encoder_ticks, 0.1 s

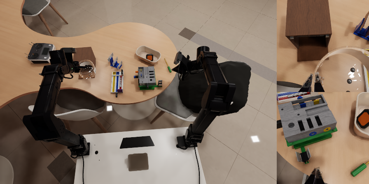R joints -11 100 83 -55 -49 -69, 395 -252 170, 32 70 -64, 91 -42 0, 0. L joints 3 88 79 -37 7 7, 430 317 222, 68 -6 -73, -8 -100 0, 3. Camera -139 -7 927, 47 -2 -88, -7 -100 -1
1918,3185,2990,1424,1489,1261,0,2086,3044,2947,1626,2123,2127,3

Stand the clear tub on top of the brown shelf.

1918,3185,2990,1424,1489,1261,0,2107,3124,3079,1563,2119,2123,0
